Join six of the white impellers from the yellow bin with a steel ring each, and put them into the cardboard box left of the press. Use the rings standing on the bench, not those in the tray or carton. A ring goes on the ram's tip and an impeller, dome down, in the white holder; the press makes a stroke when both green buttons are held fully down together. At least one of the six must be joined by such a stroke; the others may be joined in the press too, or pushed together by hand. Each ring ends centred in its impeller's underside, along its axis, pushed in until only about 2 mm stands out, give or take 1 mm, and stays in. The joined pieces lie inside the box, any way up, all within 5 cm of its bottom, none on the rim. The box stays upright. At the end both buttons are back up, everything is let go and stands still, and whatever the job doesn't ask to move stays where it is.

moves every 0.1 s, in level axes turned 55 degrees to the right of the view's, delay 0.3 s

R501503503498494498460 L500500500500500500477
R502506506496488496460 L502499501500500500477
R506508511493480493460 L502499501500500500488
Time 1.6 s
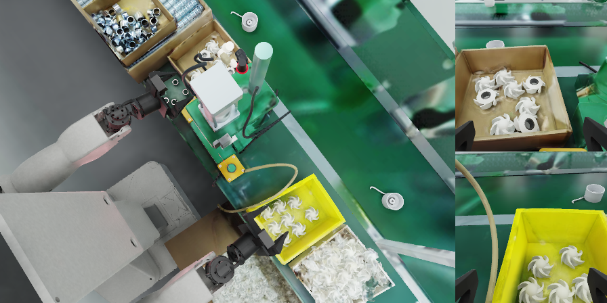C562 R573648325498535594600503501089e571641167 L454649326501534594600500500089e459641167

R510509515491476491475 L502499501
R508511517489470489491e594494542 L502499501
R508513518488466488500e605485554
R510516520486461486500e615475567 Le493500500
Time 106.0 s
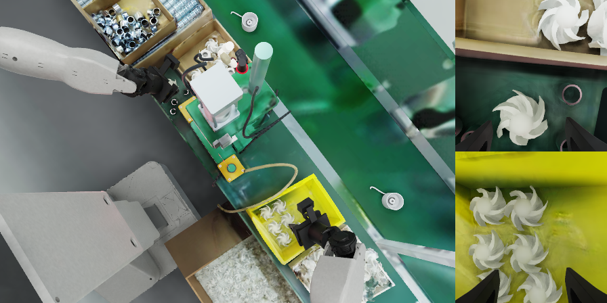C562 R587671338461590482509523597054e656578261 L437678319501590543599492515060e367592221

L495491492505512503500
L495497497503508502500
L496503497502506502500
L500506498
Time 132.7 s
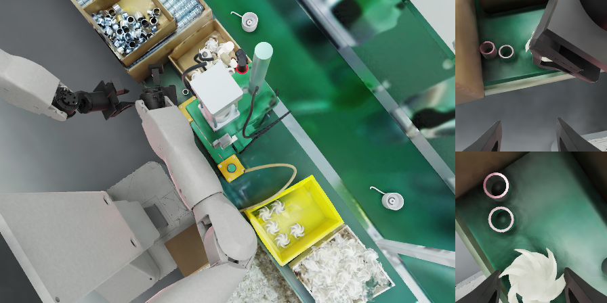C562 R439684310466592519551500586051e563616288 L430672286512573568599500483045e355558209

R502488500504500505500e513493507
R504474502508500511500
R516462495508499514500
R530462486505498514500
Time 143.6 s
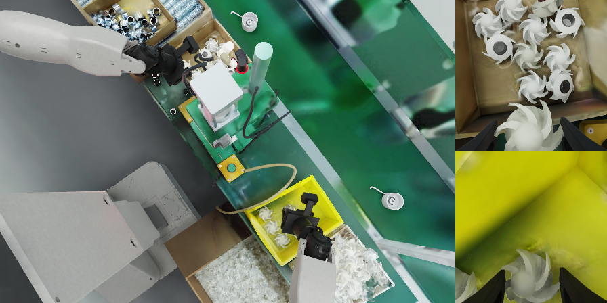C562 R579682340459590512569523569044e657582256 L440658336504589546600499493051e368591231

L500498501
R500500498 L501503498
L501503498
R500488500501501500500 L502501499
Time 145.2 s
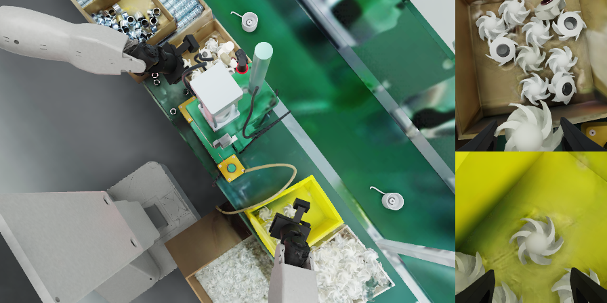C562 R582676334480594528582500557062e662579249 L439657336503588547600500494051e367588232

R498498501
R498498501
R499498501
R499498501
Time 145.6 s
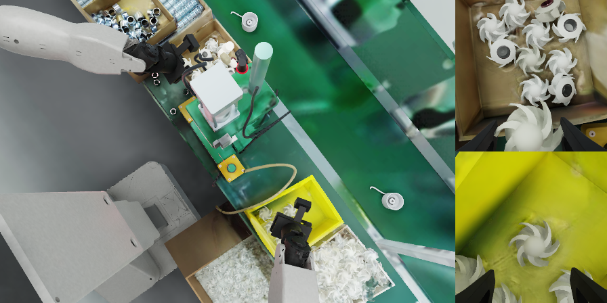C562 R582675335480594529582500557062e662578249 L439657336503588547600500494051e367587232

hold
hold
hold
hold
R497509506 L496506505495497500490
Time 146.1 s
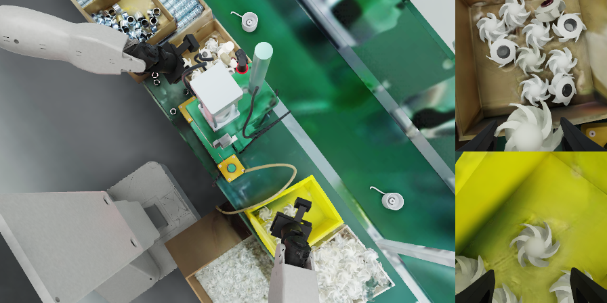C562 R582675335480594529582500557062e662579249 L439657336503588547600500494051e367588233

R493519511 L491511509489494500490
R492524512 L485516517484491500490
R491523508 L488519521481489499490
R495520501 L491525521485491499490e513498539
R499516499 L491530521487492500490e513497539
R501511498 L490533521491494501490e513500532
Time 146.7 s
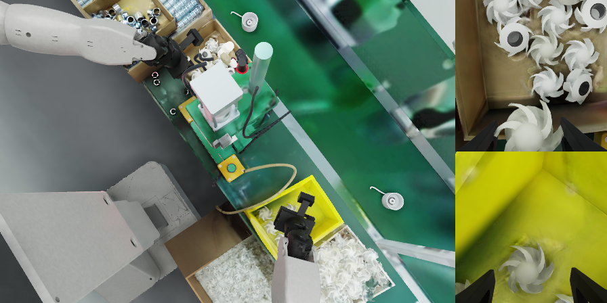C562 R580679340480593531583499556062e659581253 L435663338500595531600499503051e369591238

R501510498 L491532520496496501490e512503525
R501507498500500499460 L500520513
R500505497500500499460 L504513504
R500504497499499500460 L502508502
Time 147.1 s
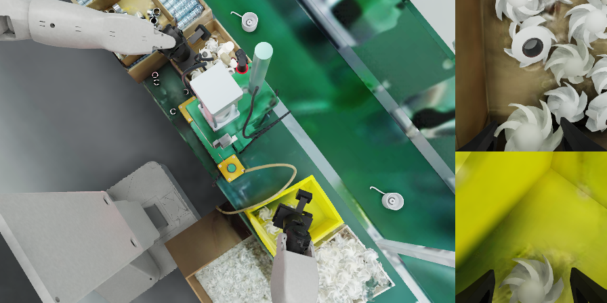C562 R579683341480593530583500556062e657584254 L431674343498598518599500511051e373591247

R501504497499499500460 L501508501e500494508
R501504497499500499460 L500505500499500501514e499492507
R501504497 L500499502500500501511
R500503498 L500497503501500500510
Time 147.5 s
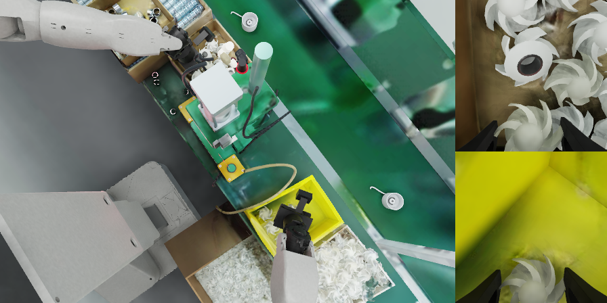C562 R579684341480593530583499556051e657584255 L432679345499598518599499511051e375592250

R500503497
R501503497
R501503498
R501503498
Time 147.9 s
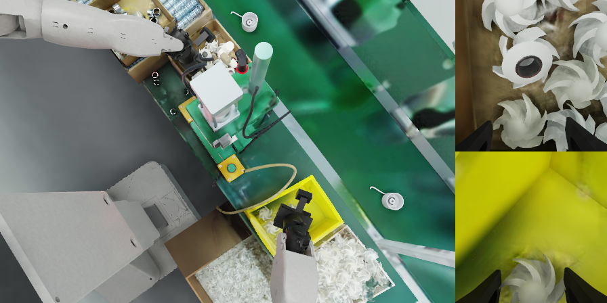C562 R579684341480593531583499556051e657584255 L432680345498598518599500511060e375590252

R502488499
R503474499
R500459495502493502490 L499486498
R500449497506488504490 L498473495e489480499
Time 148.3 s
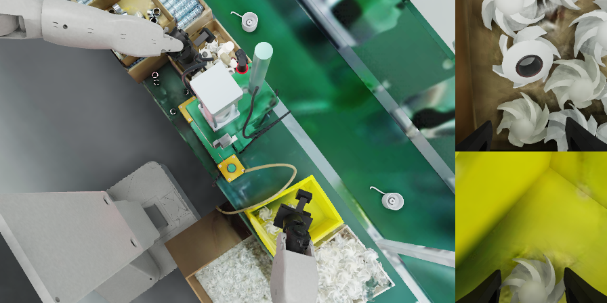C562 R579684341480593530583499556051e657584254 L432680345498598518599500511060e375590252

R500449496507483506490 L502459491503501500500e484473494
R498454492507480506490 L500448494507501501500
R499464493507483505490 L513460476515504500500
R498469496506487504490 L523479457521507501500
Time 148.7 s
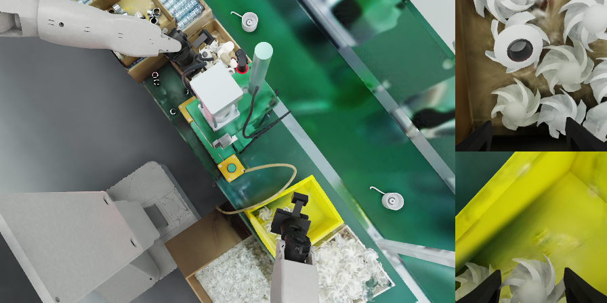C562 R578672336473592527575502567051e661578250 L434676342499599517599499510060e373587250

R499477500505491503490 L531498436516511500480
R498482501504493503490 L531512425509512500480
R498487501503495502490e502500493 L530510434507512500490
R498489502502497501490e502502494 L529509440505511500500
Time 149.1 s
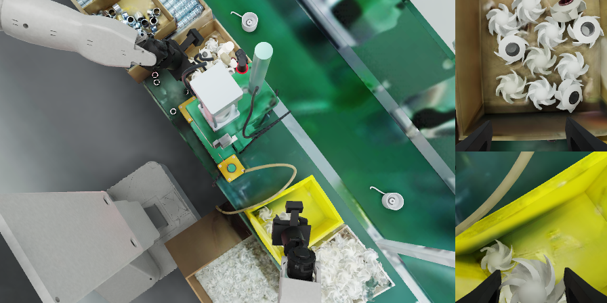C562 R577661331462589526558502581051e666571245 L439660335499591541600499504056e366579241

R499494500 L524508452502509499500
R500499496 L520508463501507499500
R500496500 L511513482501504499500
R500494503 L505518495
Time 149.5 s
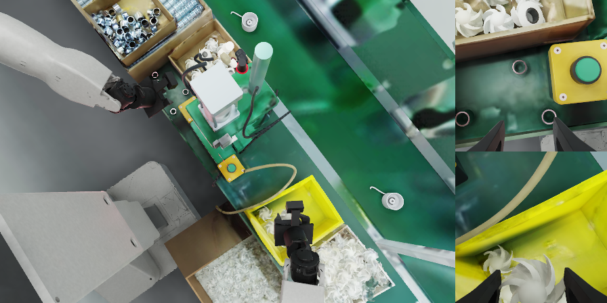C562 R576657333458587526553500585051e667570243 L451665308506587548599501487040e362577231

R500494503 L501517502
R499495503 L503513502
R499496503 L503509501
R500497502 L501507502
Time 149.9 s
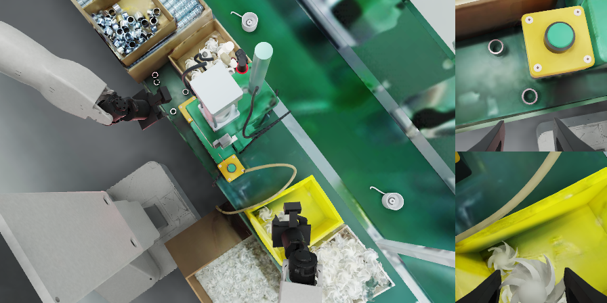C562 R576658331458587525553501585051e667570243 L455669303509586550598500483040e362578229

R500498501 L501505501
L501502500
hold
hold
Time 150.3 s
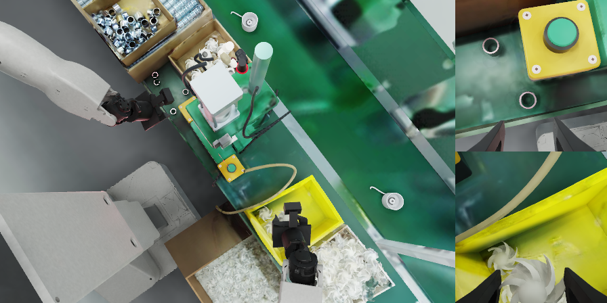C562 R576657331458587525553501585051e667570243 L455672304509586550598500482040e363581230

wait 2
L501511505
L501522510
L500528512
L502526510
L501519507
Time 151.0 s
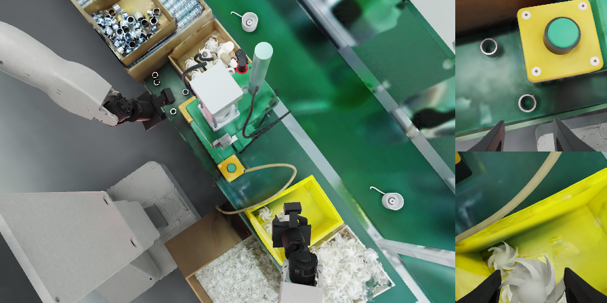C562 R576657331458587525553501585051e667570243 L455675305509586550598500482040e364582231

L501514504
L500510501
L500508500
L500504500500500500460
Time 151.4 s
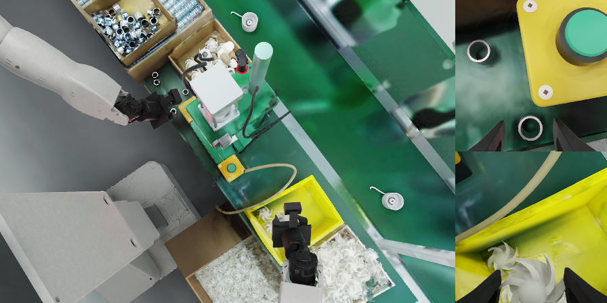C562 R576657331458587525553501585051e667570243 L455684309509586550598500482040e367587233

L501501500500500500460
L500500501500500500475
L500500501500500500481
L500500501500500500481
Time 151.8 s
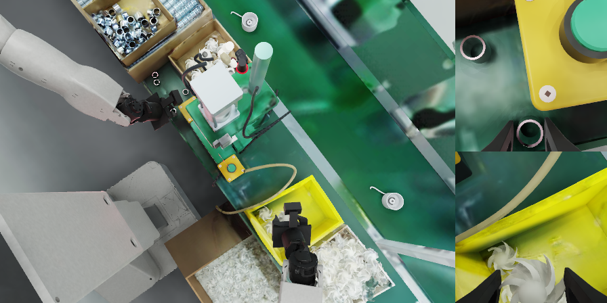C562 R576657331458587525553501585051e667570243 L455686309509586550598500482023e367588234

L500500501500500500481
L489493501
L478486502
R488501491500498501490 L463489503
R476502481501497501490 L454495504
R459502467501495501490 L465502503
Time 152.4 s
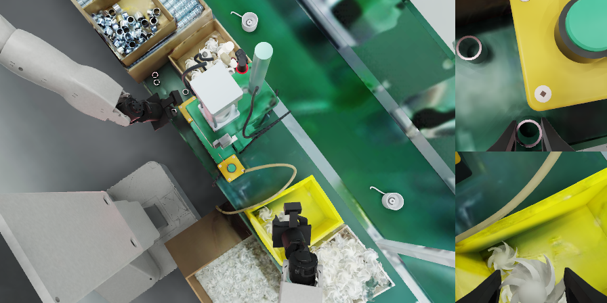C562 R576657331458587525553501585051e667570243 L455686308511586549598498481020e367587233

R450504457499494501490 L475506501e496494488
R442504451499493502490 L489507499e499501493
R440502451499493503490 L499510494
R439502451499494502490 L501509492
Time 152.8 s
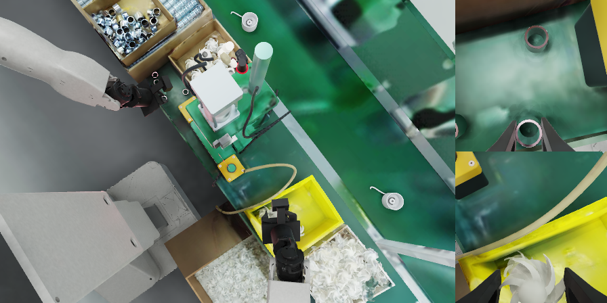C562 R567656325457586527549498587051e666571243 L441684309509587549598499482020e362579228

R439503452499494502490 L502502498
R432503462499495502490 L500500500500500500522
R429503471498498502490 L499500500500500500522
R423505483499500501490e452551538 L499500500500500500520
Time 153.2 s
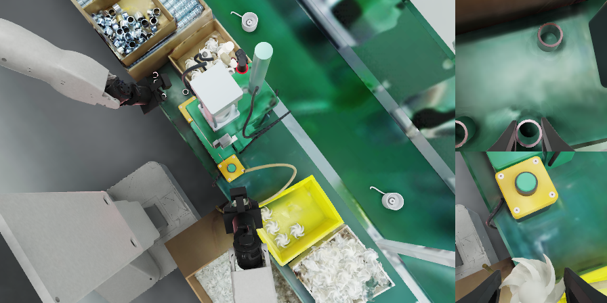C562 R545656308454585524543498590051e662579248 L440686309509586549598500482020e362580227

R417505487499501501490e441554541
R412508486499502501490e431555543 L498488498
R405509487499504500490e420555545 L496476495501500500500
R395508486499504501490e408556545 L490475480505500500505
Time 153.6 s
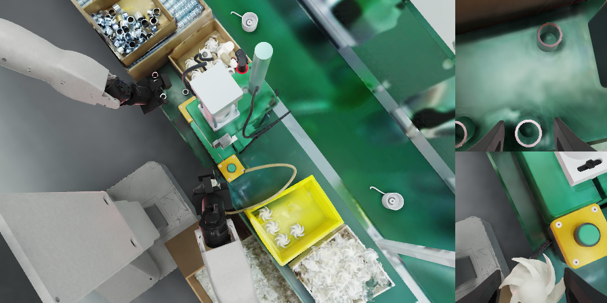C562 R523657300452585523541498591051e651591258 L440686309509586549598499482041e362579226

R386508486499505501490e396555545 L483480469509499500505
R379513487499507500490e383555542 L478485460510499499500
R371518488498509500490e372554538 L478490451507499499500
R369523490498511500490e367550532 L481490463507499499500
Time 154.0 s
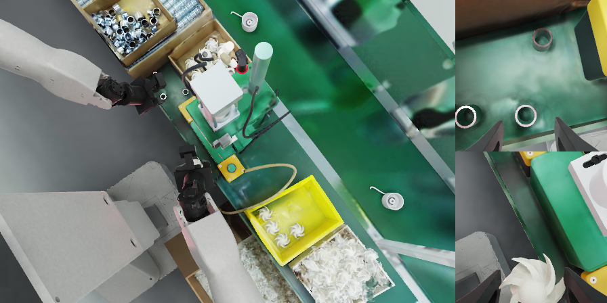C562 R503659299453584525545498589051e635603268 L439678306511583555598499482043e360574223

R368528492498513500490e363548525 L486490474506500499500
R379533495499512500490e374539521 L491493484504500500500
R390539498499510500490e384533516 L496494488503500500500
R407535499499508500490e402524512 L498496492
